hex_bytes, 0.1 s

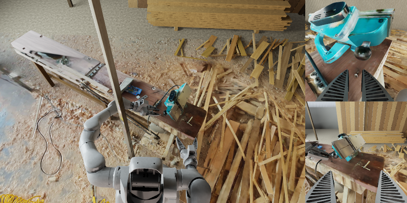R 253 1194 487, 4 39 92, 100 0 -4, 119. L 65 1299 755, 84 53 7, 8 0 -100, 34. Camera 1346, 1 83 55, 100 -2 0

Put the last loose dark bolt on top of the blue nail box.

8008008008008008000267FC805806800800800B4E
